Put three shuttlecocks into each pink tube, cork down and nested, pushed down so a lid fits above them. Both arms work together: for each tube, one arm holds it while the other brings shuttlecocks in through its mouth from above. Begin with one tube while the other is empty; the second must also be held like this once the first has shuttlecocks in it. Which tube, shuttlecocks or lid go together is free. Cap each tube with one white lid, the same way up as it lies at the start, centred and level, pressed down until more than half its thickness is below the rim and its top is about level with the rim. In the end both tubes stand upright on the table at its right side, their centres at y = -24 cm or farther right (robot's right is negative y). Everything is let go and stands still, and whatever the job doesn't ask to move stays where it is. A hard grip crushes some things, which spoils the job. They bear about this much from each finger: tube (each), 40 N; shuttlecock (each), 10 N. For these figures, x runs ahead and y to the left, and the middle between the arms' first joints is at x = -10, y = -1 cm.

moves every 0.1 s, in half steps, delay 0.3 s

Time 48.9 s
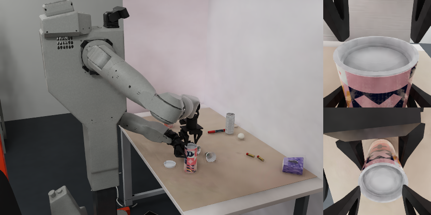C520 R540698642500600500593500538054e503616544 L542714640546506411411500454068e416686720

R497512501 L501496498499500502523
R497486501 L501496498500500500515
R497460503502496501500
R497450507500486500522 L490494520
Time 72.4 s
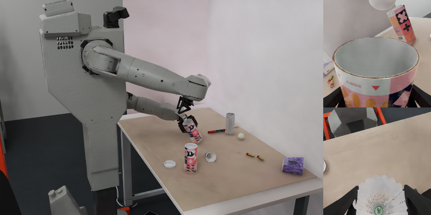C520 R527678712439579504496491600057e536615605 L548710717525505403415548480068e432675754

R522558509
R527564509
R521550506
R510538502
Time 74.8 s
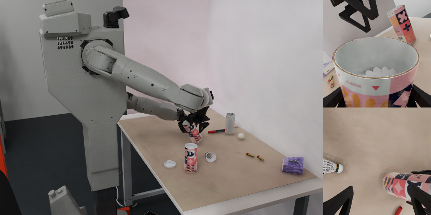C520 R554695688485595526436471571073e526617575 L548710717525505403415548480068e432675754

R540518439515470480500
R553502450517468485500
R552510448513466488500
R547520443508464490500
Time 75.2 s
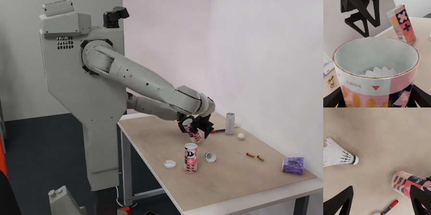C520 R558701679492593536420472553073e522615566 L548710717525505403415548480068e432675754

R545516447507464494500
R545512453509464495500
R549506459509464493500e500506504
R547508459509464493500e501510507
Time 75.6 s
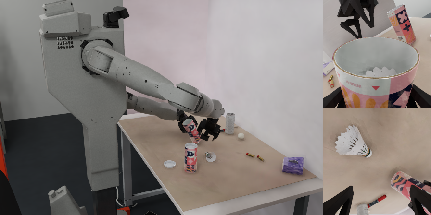C520 R565704669486590541408472528073e521611563 L548710717525505403415548480068e432675754

R534520458508466497500
R521534459505466498500
R524526473506470496500
R512530498503482497500
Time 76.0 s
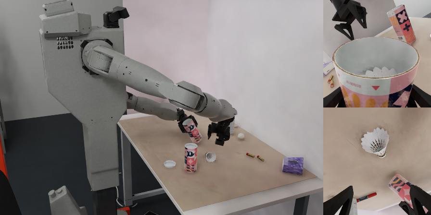C520 R575705661479587544403476501073e522611564 L548710717525505403415548480068e432675754

R501534513501492498500
R489536517502494501500
R484536513
R490532504500496500500
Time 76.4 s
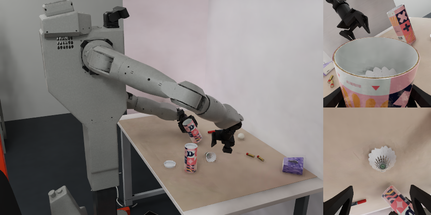C520 R579710658475587543403478487073e524612567 L548710717525505403415548480068e432675754

R493526501e506502511
R492520503e506500511
R493514506
R499508513
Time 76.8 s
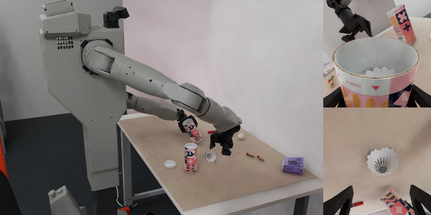C520 R577715660474586543404478485073e525614570 L548710717525505403415548480068e432675754

R496512509
R495512507
R494510504
R496506500
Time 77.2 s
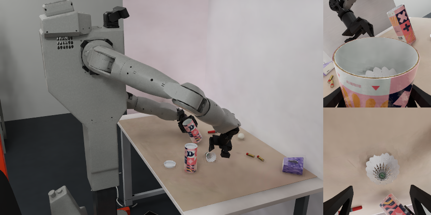C520 R576718661474587542404479484073e525615572 L548710717525505403415548480068e432675754

R498504499
hold
hold
R496502500
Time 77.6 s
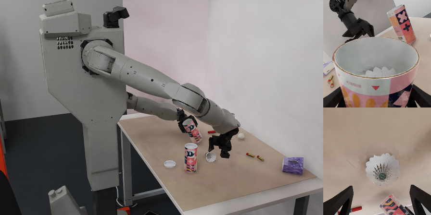C520 R576719661474587542404478484073e526616573 L548710717525505403415548480068e432675754

R496502500
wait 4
R492518510500498500500
R484536517499496502500
R479552526
R477558530
R480550522
R485540516
R495518507498500499483
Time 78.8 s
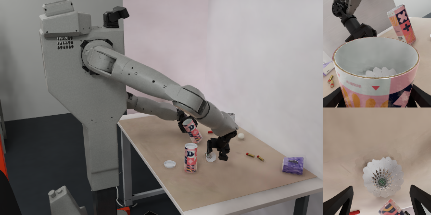C520 R573727666473586542404478482073e526619577 L548710717525505403415548480068e432675754

R503506499499500497483
R503500497498500499492
R505500498
R500488500497508503500
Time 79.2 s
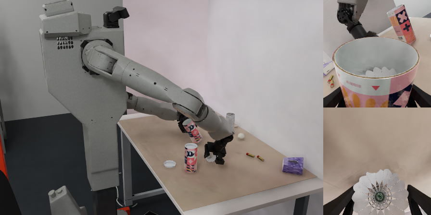C520 R570732668472586542404477482058e526623580 L548710717525505403415548480068e432675754

R497476501493516506500
R492462503490526509500
R487450505488532513500
R489448500486536514500
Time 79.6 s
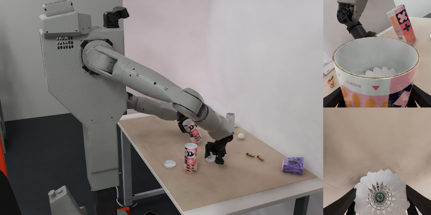C520 R570731669472587541404475487058e526622579 L548710717525505403415548480068e432675754

R487450499486536514500
R484450502488534514500e482502469
R481450503488532514500e480508470
R477462499488536513500
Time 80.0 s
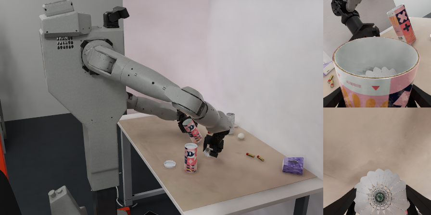C520 R567722671474588539407466514058e525620575 L548710717525505403415548480068e432675754

R469476496488536513500
R467484497494536510500
R468488500497538507500e479500468
R467490502500538504500e483490467
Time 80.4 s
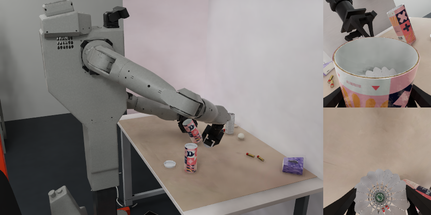C520 R566711673478589539417462540058e521620569 L548710717525505403415548480068e432675754

R473488502499538502500
R481478510503538499500
R478482511503538499500
R471490508502538501500e488492478
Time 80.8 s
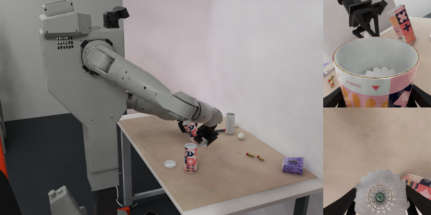C520 R560710674487590542433461563058e517622564 L548710717525505403415548480068e432675754

R469492507499538502500e490492481
R459472526493532508500
R451446551490526515500
R438432574485512522500
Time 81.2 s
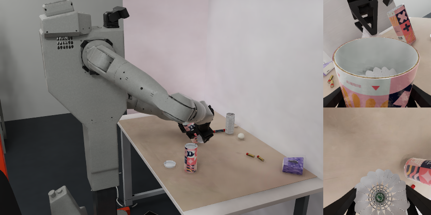C520 R556708676500590544453461579058e515621560 L548710717525505403415548480068e432675754

R429426590482498527500
R430422599482494529500
R435420597482494527500
R445430588485508526500
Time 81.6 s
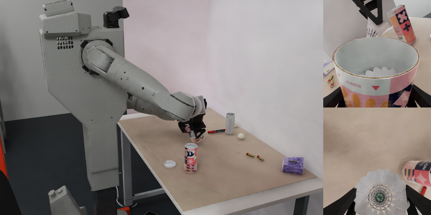C520 R545698684491595531471468590058e519621567 L548710717525505403415548480068e432675754

R456440577486520524500e528510579
R470456559488528519500e514516555
R474472548493532517500
R477482536492534514500
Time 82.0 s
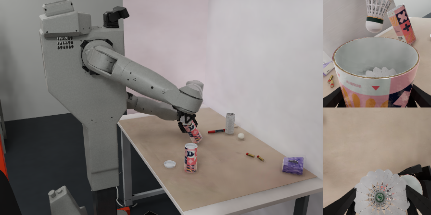C520 R533683701473594520482474595058e528621582 L548710717525505403415548480068e432675754

R482480529491532511500
R488482525494524509500
R491484522500514506500
R495494511500506504500
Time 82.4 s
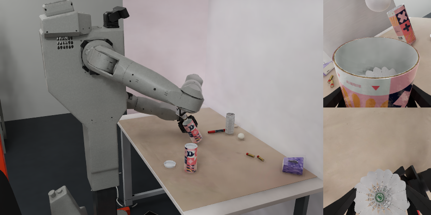C520 R529678708469593521508480598058e529623590 L548710717525505403415548480068e432675754

R500498504
hold
hold
hold
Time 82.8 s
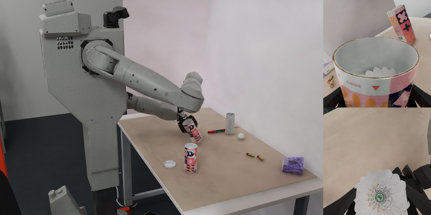C520 R527676711467592523514481597058e530623592 L548710717525505403415548480068e432675754

R506514517
R508528533
R515548536
R522560531
R522554515
R525554508
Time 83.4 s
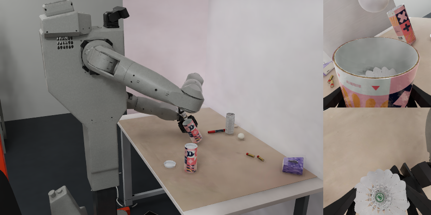C520 R530680716467591524516480597058e530625595 L548710717525505403415548480068e432675754

R531558508
R526546506
R512536503
R510528502
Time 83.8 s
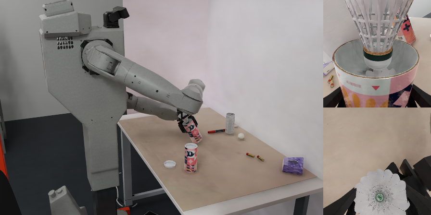C520 R536690719467591524515480597058e529629600 L548710717525505403415548480068e432675754

R509516504501500498517
R504508500499500497517e495510502
R496492479495508496510e494504478
R488480461493516497500
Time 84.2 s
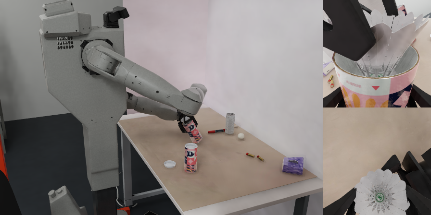C520 R538696719467591523516481597064e529631602 L548710717525505403415548480068e432675754

R476480443491520494509
R484490422488526493509
R486500427490524494505
R480508432491522494500 L502500484500500504500
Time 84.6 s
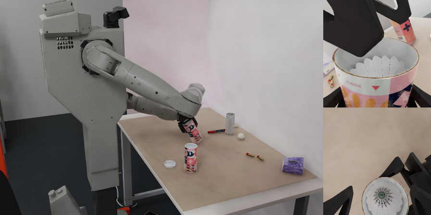C520 R535694715471593522524484596077e527631597 L548710717525505403415548480068e432675753

R475514429490522494500 L507500466499500508500
R470516430490522494500 L507500455499500508500e506508470
R473520429490522494500 L512498440497500512500e510510461
R475520429490522494500 L515498426494500515500
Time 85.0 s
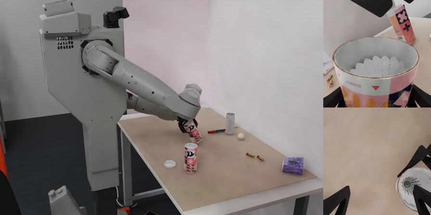C520 R531694702479596520541490591081e524629585 L548710716525506403413546481068e433675752

R473518429489522495500 L513504419495502517500
R482510454494514498500e476504462 L507504447496502509500
R482510454495514496500e476504462 L509500452496500509500
R478514443491518494500 L512502444497498514500
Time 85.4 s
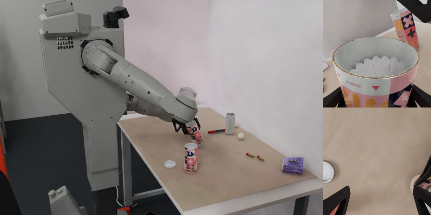C520 R527698689486598515555495583081e520629575 L552709703524506403409537480068e435676746

R468514435490522494500 L513504430497500518500
R483512452493514497500 L507500445498502510500
R483512452493514497500 L509498445496500509500
R478514443491518494500 L515500441497498514500
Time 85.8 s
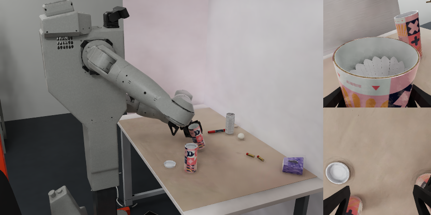C520 R523700680491599512565497576081e516629568 L554710693523506403406528479068e437677741

R473514435490522494500 L514502428497500518500
R477514450493514497500 L507500447497502512500
R483514452493512497500e470502466 L511494446496500509500
R480516449493516495500e465504464 L517496442497500514500
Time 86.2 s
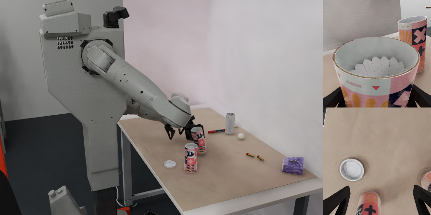C520 R519703670495600507574499567081e512628561 L556711681523507403404518479068e439677735

R470522440493520497500 L519498432498500516500
R472520452492512499500 L511498446498500510500
R486528471496506498500 L507498455498500506500
R496534490499504497500 L510504465497500507500
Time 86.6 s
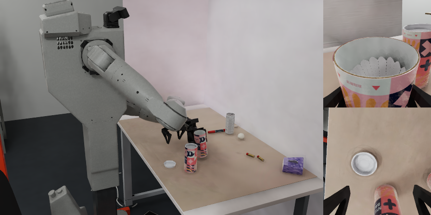C520 R516706661498600503582500558081e507628555 L558710670522507403403509478068e442676729

R496538490 L508510471499500508500e517492496
R496536490498504499500 L508506471499500508500e515492500
R495530491e481522499 L507500477
R495518496e483520500 L509498493
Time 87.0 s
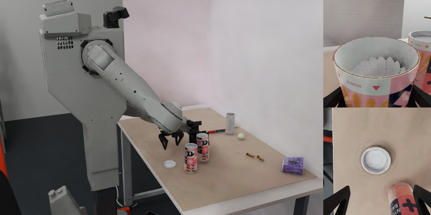C520 R514712656499600501584500554081e503629552 L560711662522506403402503479068e445675725

R493518497 L504506495
R496518498 L502512496499500502500
R502518501 L502514496
R502516501 L502512496e509494510
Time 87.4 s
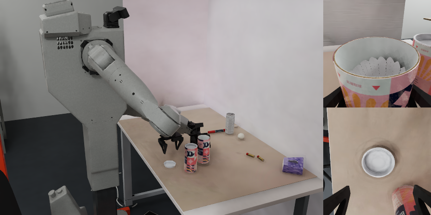C520 R514716655500600500585500553081e501632551 L561711659521506402402502479068e447674725

R499516502 L502510494e510494513
R499514502 L504510502502500501500
R500508500e488514502 L507502509
Re489512500 L504500506
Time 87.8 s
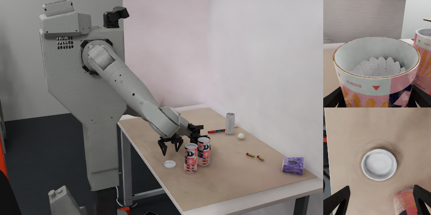C520 R514719655499600500585500552081e500633552 L560714656520506402402501480068e448673724

R494504498 L500502504
R496504498 L500502504
L500502504
L500502504
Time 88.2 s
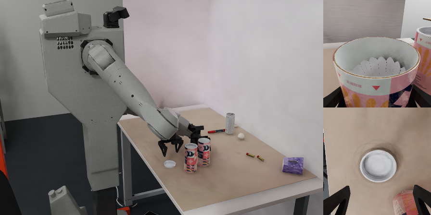C520 R514720655500600500585500552081e499635552 L561714657520506402402500480068e449673725

hold
hold
hold
hold
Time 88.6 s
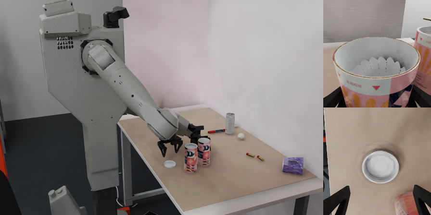C520 R513720655499600500585500553081e499635552 L561714657521506402402500479068e449673725

R500520500
R500540500
R498556499
R492562499
R492554499
R492544499e478532511
R496522500499500502481e481524505
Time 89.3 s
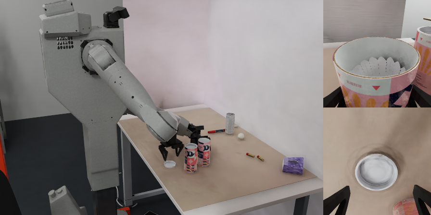C520 R515729655500600501585499553081e497639553 L561714657521506402402500479068e449673725

R490512498498500504481
R492504499499500502490
hold
R497474501504504502500
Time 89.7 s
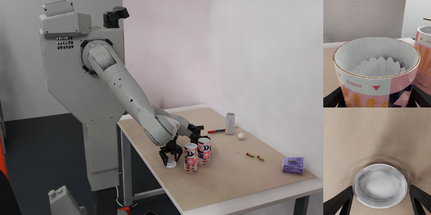C520 R514735655500600500585500553066e495643555 L561714657521506402402500479068e449673725

R497448501507508503500
R497410501515512506507
R501390492517516507500e478460448
R507382488517516507500e475454445
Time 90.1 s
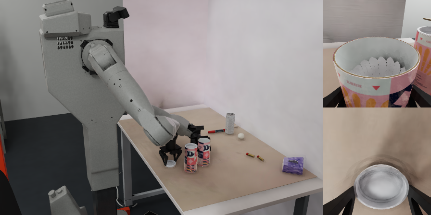C520 R513733656498600502585500552066e494642554 L561714657521506402402500479068e449673725

R496390488516516509500
R513402490519516512500
R547408495520518508500
R569438494516516504500
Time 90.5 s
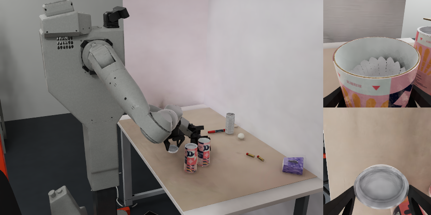C520 R515707657494598517591498541066e492634546 L561714657521506402402500479068e449673725

R569464496511512505500
R566478497510512506500
R544484498507508503500
R549484503507506503500
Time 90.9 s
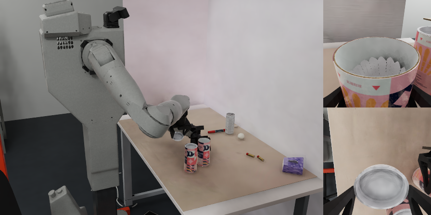C520 R527693657492595530595498531066e491628541 L561714657521506402402500479068e449673725

R559484504509506504500
R574484504509510504500
R554484505506506500500
R549488507506504502500
